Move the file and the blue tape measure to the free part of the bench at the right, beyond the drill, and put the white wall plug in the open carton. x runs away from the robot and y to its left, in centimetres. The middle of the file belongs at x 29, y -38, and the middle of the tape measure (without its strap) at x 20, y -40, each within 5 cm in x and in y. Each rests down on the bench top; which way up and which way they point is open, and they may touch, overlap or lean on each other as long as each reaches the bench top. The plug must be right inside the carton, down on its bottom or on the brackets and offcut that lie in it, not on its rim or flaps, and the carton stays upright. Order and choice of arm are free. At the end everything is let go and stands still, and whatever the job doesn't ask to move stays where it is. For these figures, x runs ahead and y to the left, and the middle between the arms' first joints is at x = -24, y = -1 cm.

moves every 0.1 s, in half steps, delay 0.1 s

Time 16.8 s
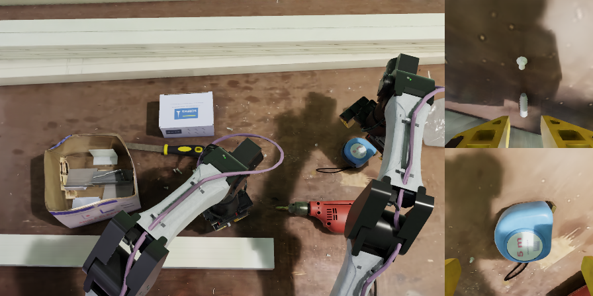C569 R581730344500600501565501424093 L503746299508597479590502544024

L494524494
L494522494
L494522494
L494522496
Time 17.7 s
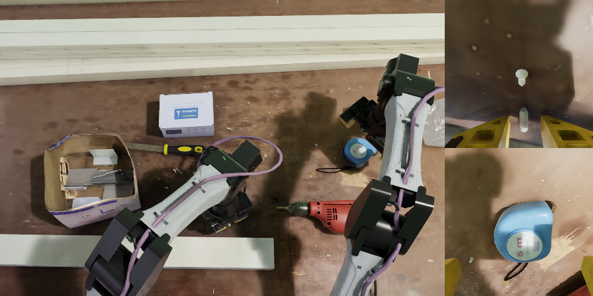C569 R581730344500600501565501424093 L504749299509597478590502544024

L500500500
hold
hold
L500502502500500498476
L500502502500500498476
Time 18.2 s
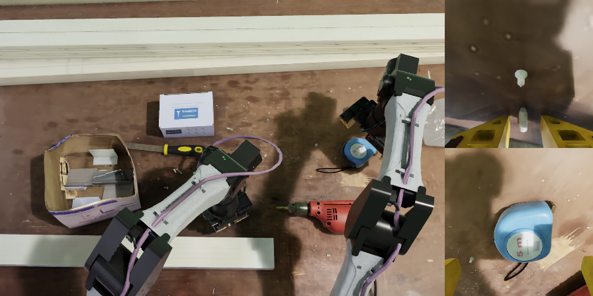C569 R581730344500600501565501424093 L504749299509597478590502544016

L500502500500500500492
hold
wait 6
R486500499500490498500 L498478500
R472500500500480496500 L496456500
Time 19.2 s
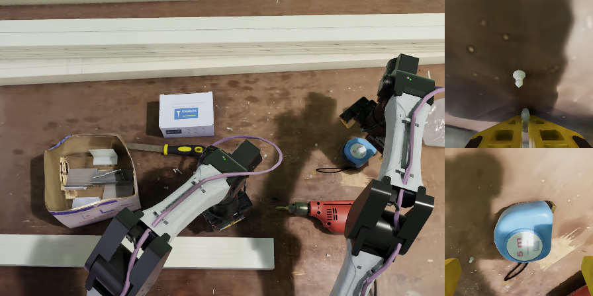C569 R581730344500600501565500424093 L504749299509597478590501544004

R452496501502466494496 L482432503502502500496
R438482506509456490500 L470414506504504502496
R427468512513446489493 L449404509508506502496
R429456518517444487500 L437394514512506503496
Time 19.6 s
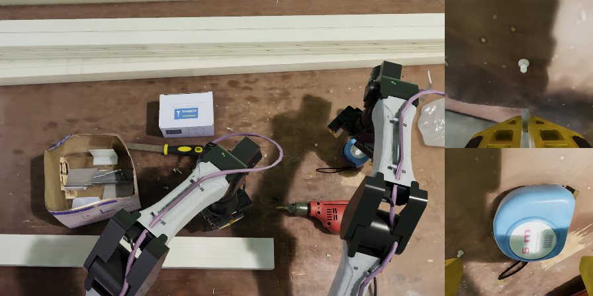C569 R574736341500600496574498433090 L502745299508597477590503543004

R433458520519444485494 L431392516514508503496
R435466514517444485500 L429398514514510505496
R435470512517444487494 L429404512514512505496
R435468514517444487500 L427406512514512505496
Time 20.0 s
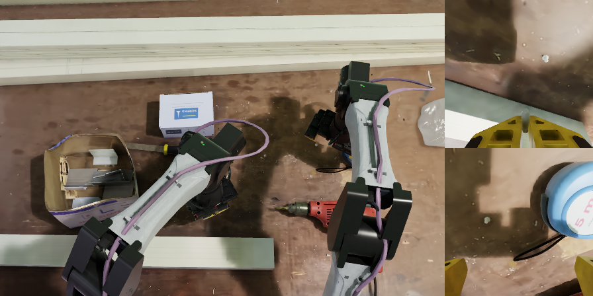C569 R562734342503600500589497455083 L494733302507598481591502541004

R435466516519444489494 L423408512516512505496
R433466518519444489500 L419410513516512505496
R431468516521442489494 L415418513518512507496
R429468516521442491500 L411426513518514507496
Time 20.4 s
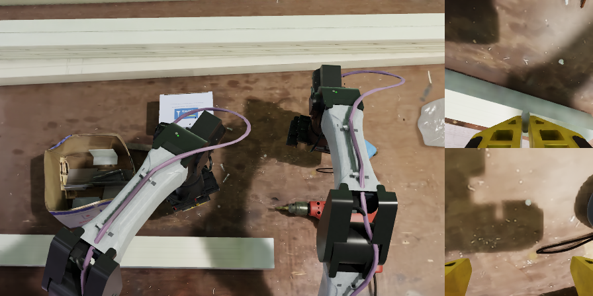C569 R551734342505600505598496480076 L484724305504599486593501537004

R429468516521442491494 L409436515520514507496
R429466518520444493500 L405444513518516507496
R427466518522444493494 L401458510518516507496
R427468516522444495500 L401468510518516509496
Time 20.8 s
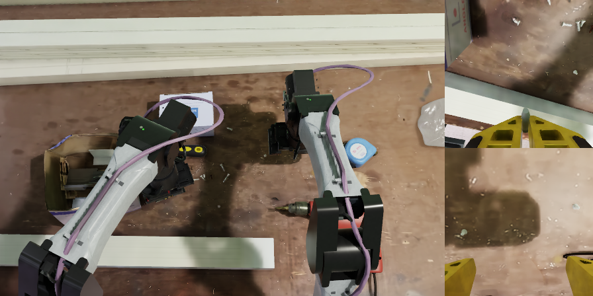C569 R539734342505599511600494507069 L471717308502600493595501533004

R425468516522444495494 L403476512520518507496
R423466518522444497500 L407476519524518505496
R421466517522442499494 L409478523524518505496
R419466515522442499500 L410476527526518506496
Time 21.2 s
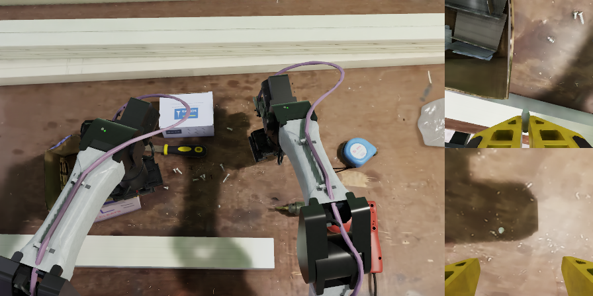C569 R528734342503599517594491532062 L456716310499600498596502527004

R419466513522442501494 L412478527526518506496
R415466511522442503500 L414478525526520506496
R411466513522442507494 L423478524526518506496
R409466513520442507500 L433476522524516505496
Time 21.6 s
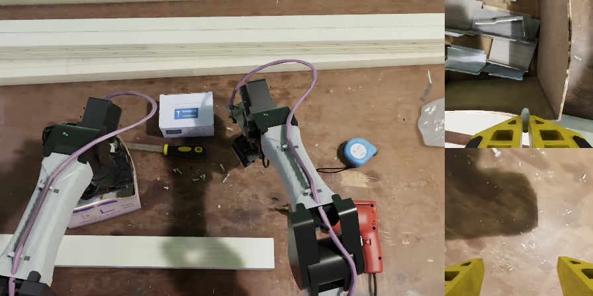C569 R518735343499598522583488555055 L442716312497600505598501522004

R409466511520442509494 L447476521522514503496
R407466511520440509500 L455476517520512503496
R405470511519440511494 L461478514518512503496
R403472512519440511500 L465478512518510503496
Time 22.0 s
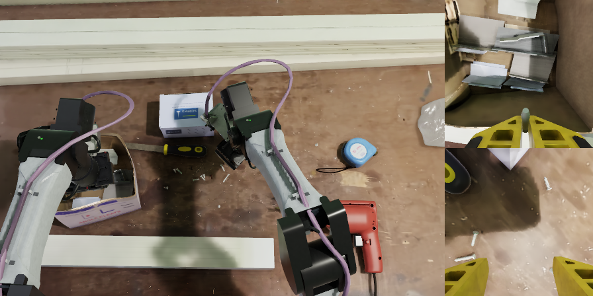C569 R506734342491596525566487574049 L434716314497599510599501517004

R401476514517440513494 L467476510518508503496
R401480514517440513500 L469476510516506501496
R425484516513456511500 L477476509516506501496
R431490510511460511500 L488476507514504501496
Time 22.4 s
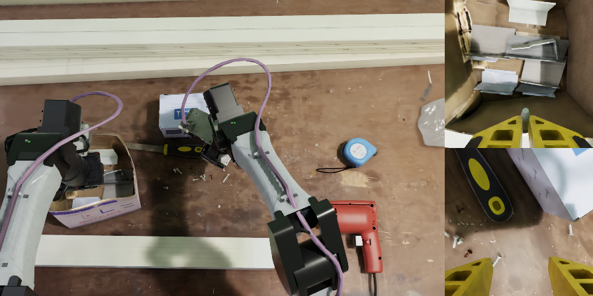C569 R494733343481595526545485588043 L429716315496599513599502514004

R433490510509462511500 L496476504512504501496
R441488511509468511500 L498476504512502501496
R439486508509468511495 L498476504512502501496
R444486507509470511495 L498474504512500499496
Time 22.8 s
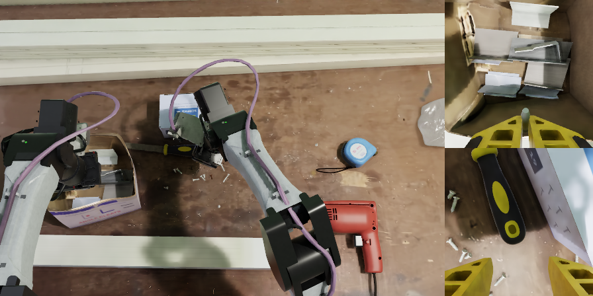C569 R488734343475594525532484593042 L428716316496599514599502513004

R451484509507476510500 L498478502510500499496
R453486507507478510500 L498486502
R456486505508478508500
R458488506508480508500 L498504500
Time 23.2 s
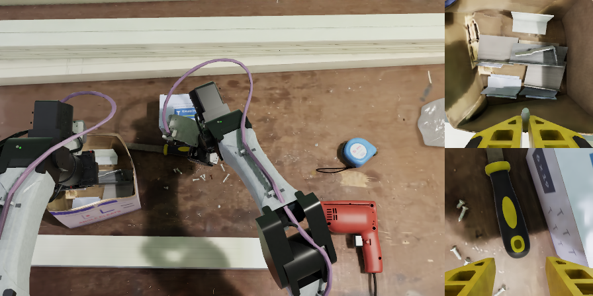C569 R485734343471593523524483596038 L428713316496598519599501513004

R454488505508480508500 L500504500
R456488505505480510500 L500504500
R453486507505478510500
R461486508505482510500
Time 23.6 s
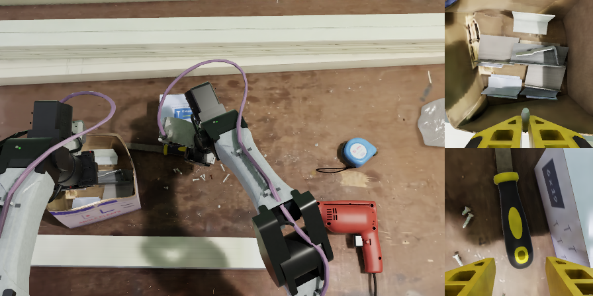C569 R482735343469592522518483597038 L428713316496598519599501513004

R468486504506486508500
R474486498504490506500
R474486500504492506500
R474486500504492506500
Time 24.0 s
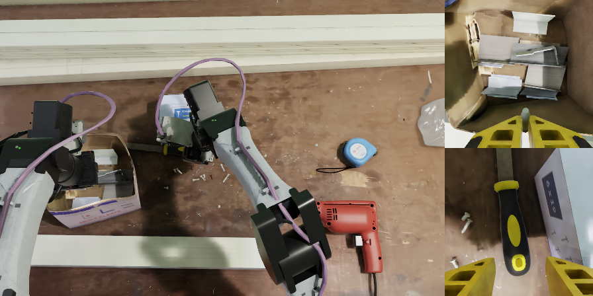C569 R480734344467592522515482597038 L428713316496598519599501513004

R476486501504492506500
R478488501504492506500
R486492503502496504500
R494496504
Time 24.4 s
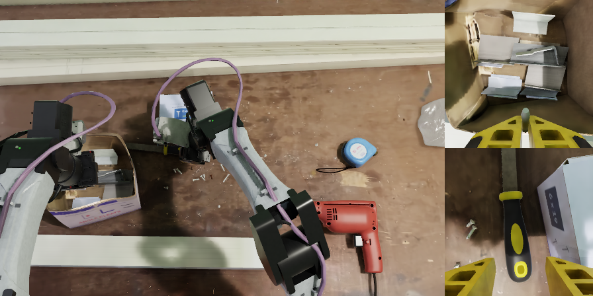C569 R478733344465591522513482597038 L428713316496598519599501513004

R498498504
hold
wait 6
R492516498 L500520500494500500496
R482530497500498500500 L500540502486500499496
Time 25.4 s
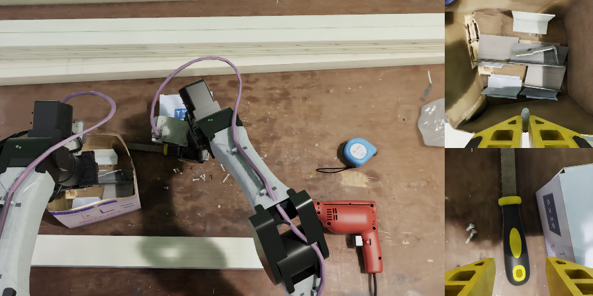C569 R477733344464591522512481597038 L428714316496598519599501513004

R476540499 L500566502480500499496
R476548499 L500582502476500499496
R484544501 L500584502480500499496
R490542505 L500582498482500499496
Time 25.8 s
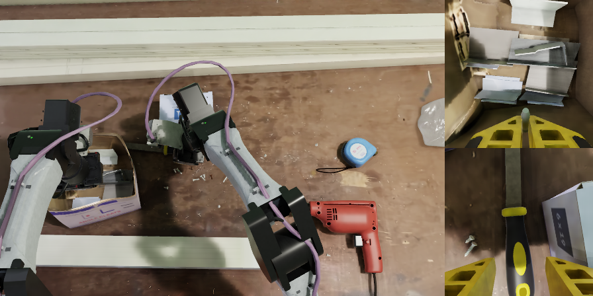C569 R473737344463591521510481598038 L428724317497600508599502513004

R496530508 L500556498488500499496
R497528512 L500546498492500500496
R497524514504506500500 L500540500
R497520514504506500500 L498534496
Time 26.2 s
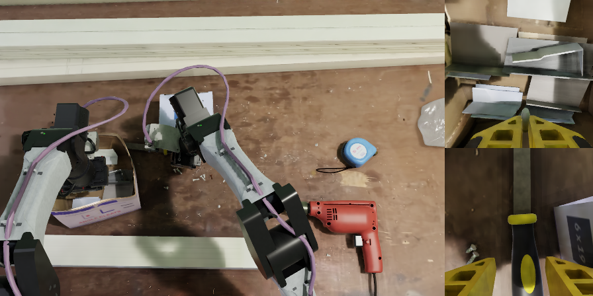C569 R472741343463591519509483598038 L428733317497600502599503513004

R495524516504506500500 L498536494496500498496
R495526518504506500500 L500532496
R497520518504506500500 L500526496
R499512516506506500500 L502524496496502500496
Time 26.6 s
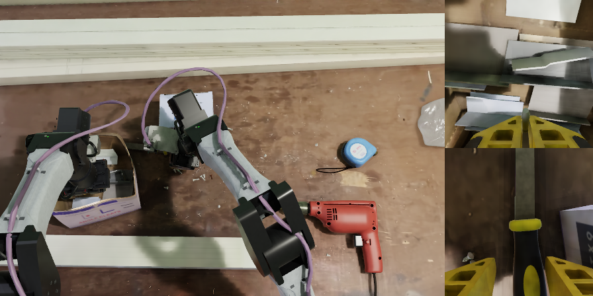C569 R471744343463591518509484598038 L428738317498600501599502513004

R501502516506506500500 L502522496
R503498516506506500500 L500522494
R501498516506506500500 L500524492494502500496
R501498516506506500500 L501524490494502500496
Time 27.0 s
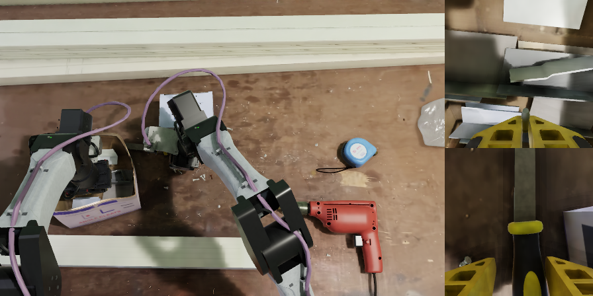C569 R471745343463591518509484598038 L428741318498600501599502513004

R503498514506506500500 L501524490494502500496
R503498514506504500500 L501518490
R503498514506504500500 L500512492
R501500510 L500508492
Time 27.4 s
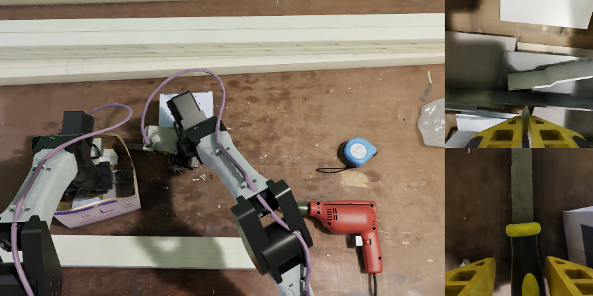C569 R470745344463591519510483598038 L428744318498600500599502513004

R502500506504500500462 L501506490496500500514
R502500504502500498462 L501506490496500500511
R504502492496500498477 L501506490496500500508
R507506488494500498477 L501504490
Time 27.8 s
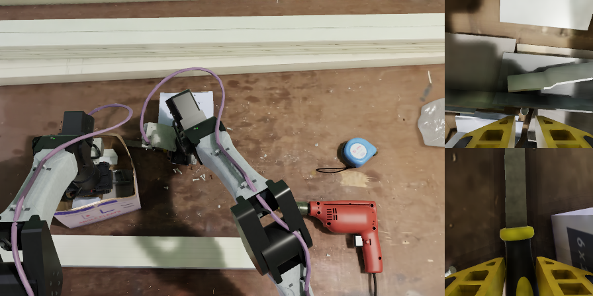C569 R469745346463590524511479597024 L428744318498600500599502513015

R507506486494498498477 L500504492
R507506488494498498490 L500502494
R505504488494498498490
R505504488
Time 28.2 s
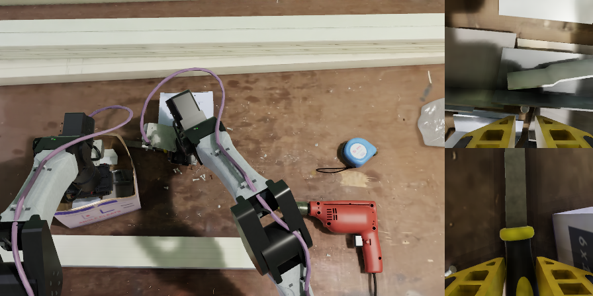C569 R470745346463590523511479597024 L428745317498600499599502513015

R503502490
R502502492
R502502492
R502502492
R502500494
R500500496
R500500496
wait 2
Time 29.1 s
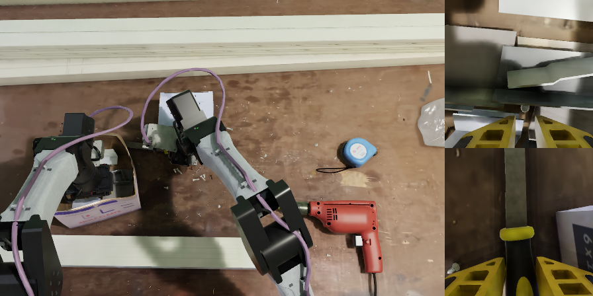C569 R470745346463590522511480597024 L428745316498600498599502513015

hold
hold
hold
R500478500500506500490 L500476502
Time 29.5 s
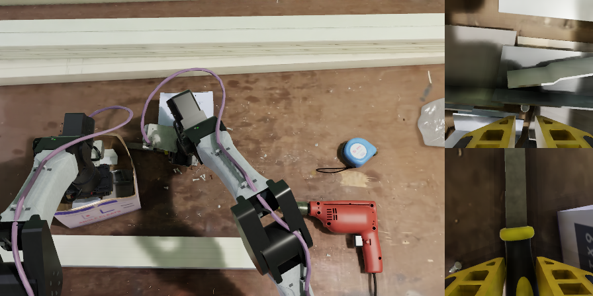C569 R470745345463590522511481598024 L428745316498600498599502513015

R500456502500512500490 L500454502
R502428502502518500490 L500426502506500500500
R504402506506522500490 L502402508514500501500
R513380513510522503490 L502388506522500503500
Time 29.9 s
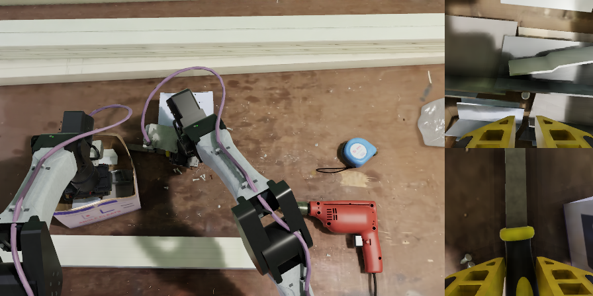C569 R472744343466592518514486598024 L428741315498600496599502513015

R517360519514520505490 L502380506528500504500
R521354521516516507490 L500384502534500504500
R525358517516514507490 L500390502536500506500
R539370518514520505490 L500406502532500506500
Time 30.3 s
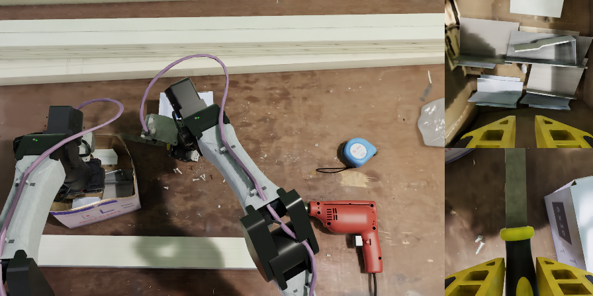C569 R474730343468593520519486597024 L428726315498600508599501513015

R547378517512524505490 L502426500526500506500
R553394523512536505490 L500458500516500505500
R557408527512546505490 L500476502512500505500
R560424530514554503490 L498484504508500504500
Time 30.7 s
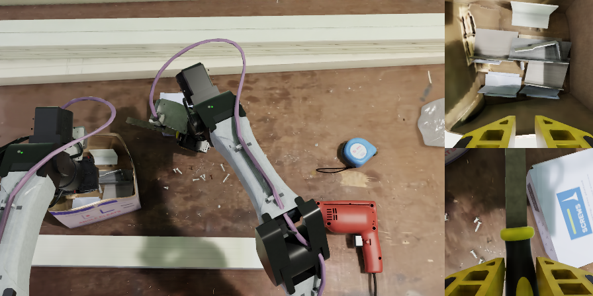C569 R481719344471593523530486594024 L428717314498598518599500513015

R562432534516560503490 L498484506508500504500
R566438534516562503490 L498480508510500505500
R572448532516564505490 L498480508510500505500
R576456530516564503490 L500482508510500505500
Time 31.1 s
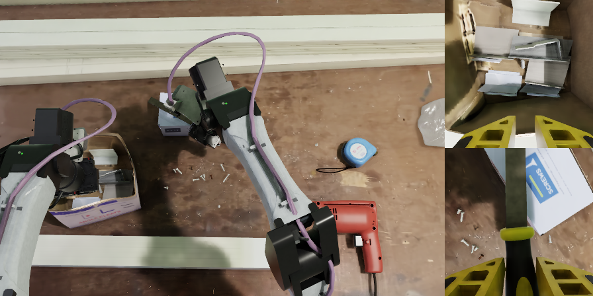C569 R491714347480593529552485584024 L428717314497598518599501513015

R578462531516564503490 L500486508508500502500
R574458534520564503490 L500492508
R574456534522564503490 L498498506
R574452536522564503490 L500500504
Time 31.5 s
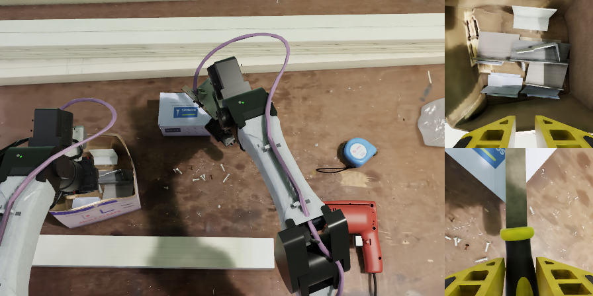C569 R503715348491594532573485566023 L428715314496598521599502512015

R576452536524564503490
R576452536522564501490
R578454533522564501490
R578454531522564499490
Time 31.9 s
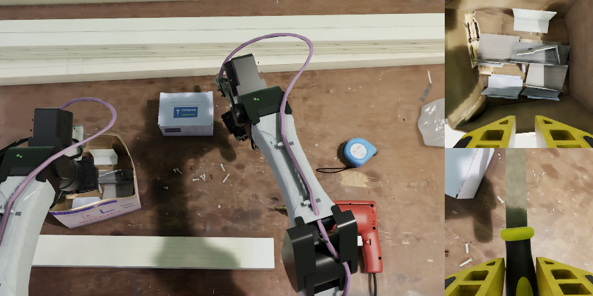C569 R514715350501594534589483543023 L428715315496598522599502512015

R580454533522564499490
R580454533522564499490
R582456535520564499490
R582468533518564497490
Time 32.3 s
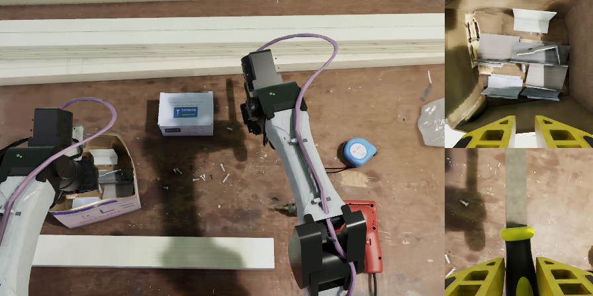C569 R525713352512593534597482517023 L428715315496598522599502513015

R582484531514564495490
R582504529512564495490
R583512527512564495490
R583518527512564495490
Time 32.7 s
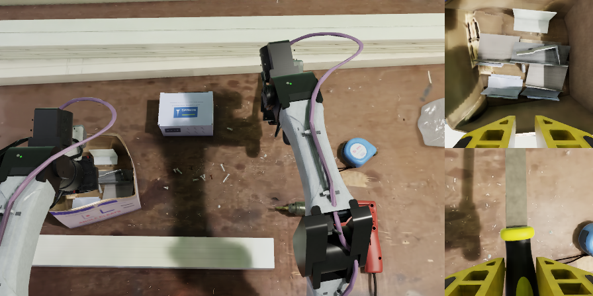C569 R536713354522593530597481489023 L428715315496598522599502513015

R584520529514564493490
R582528529514562493490
R581536527515560491490
R579542527515558491490
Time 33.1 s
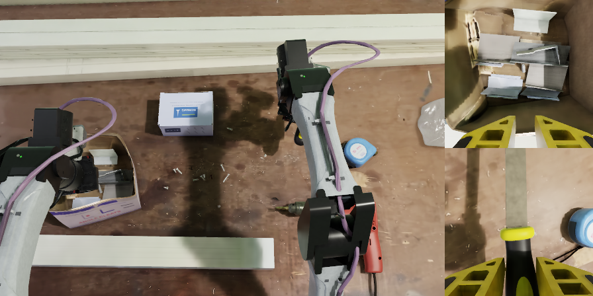C569 R548720355530593521590479463023 L428715315496598522599502513015

R576544528517558491490
R574544530517556491490
R574542530517556489490
R562540530517546489490
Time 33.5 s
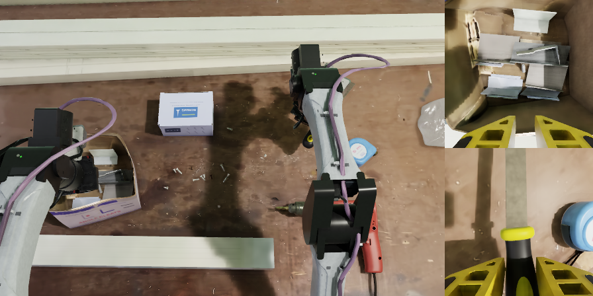C569 R558730356535593512578478441023 L428715315496598522599502513015

R553540525515538489490
R537534522515526489490
R527528524517518489490
R521522525517514489490
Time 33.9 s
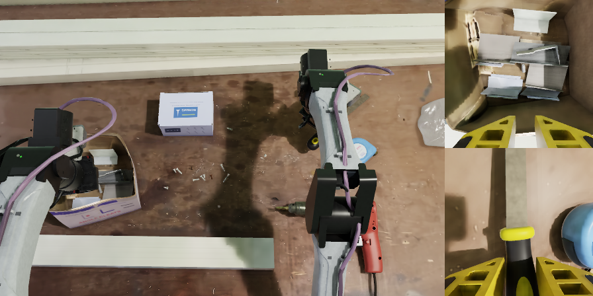C569 R563739357537593506568477430023 L428715315496598522599502513015

R519522521515510489490
R519522521513508489490
R519526517511508489490
R519518517511508489490
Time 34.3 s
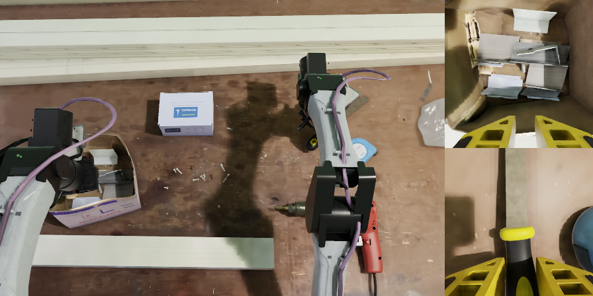C569 R564743358538592507566479428023 L428715315496598522599502513015

R517514513509506488490
R515510511509506490525
R516508509507506490525
R516504509507506490522
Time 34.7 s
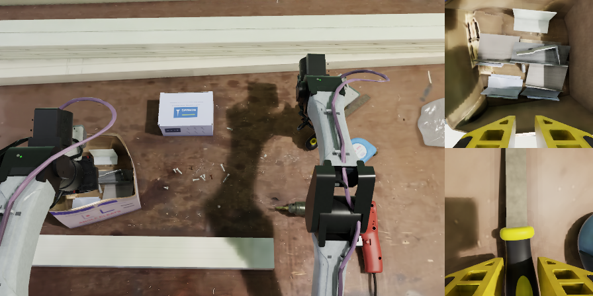C569 R564744358538592509565479427036 L428715315496598522599502513015

R515502511507506490500
R504484506506504492500
R494466502504504492500
R484448501506504494500
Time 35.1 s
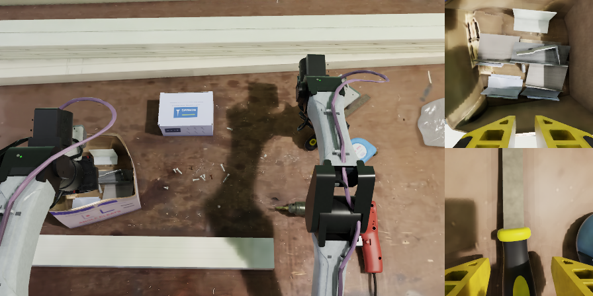C569 R564744358540591508564479426047 L428715315496598522599502513015

R482434501506504494500
R478428505508502494500
R482434505508502492500
R486438503508502492500
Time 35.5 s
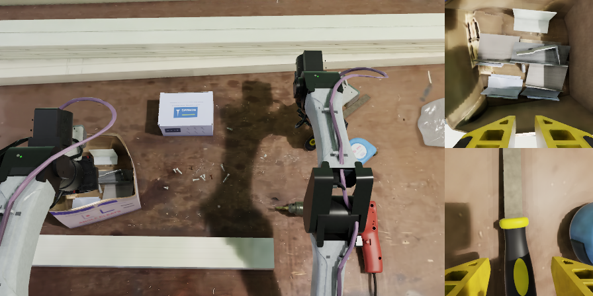C569 R562740358540592507564478426047 L428715315496598522599502513015

R490440501508504492500
R490440503510502495500
R490442505510502495500
R492446506510502495500
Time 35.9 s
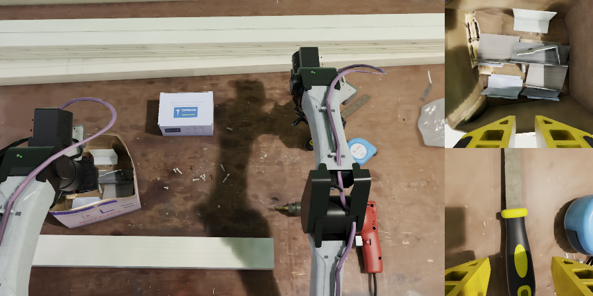C569 R560737357540591506563477426047 L428715315496598522599502513015

R492442508512502495500
R492444508512502495500
R492448508512502495500
R493446510514502495500
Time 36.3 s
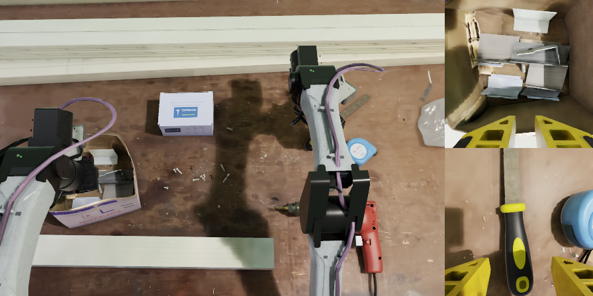C569 R559735356540592505563477426047 L428715315496598522599502513015

R493448510514500493500
R495450512514500493500
R497450512514500495500
R497450512514502495500
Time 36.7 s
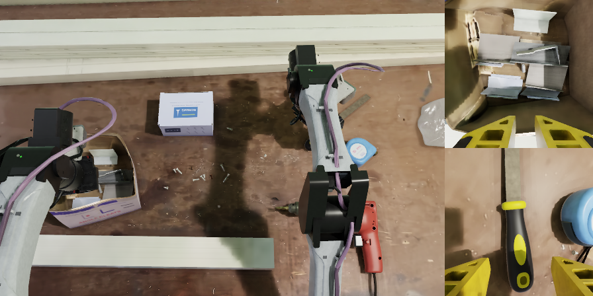C569 R559734356540591505563476426047 L428715315496598522599502513015

R499452510514502495500
R499452512514502495500
R499456512512500495500
R499470510508500496500
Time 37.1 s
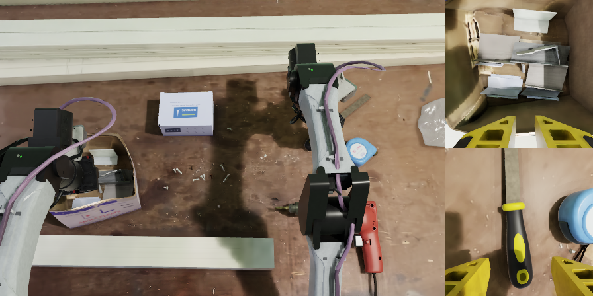C569 R559731357541591508563478425047 L428715315496598522599502513015

R500488504
hold
R500506496
R500506496
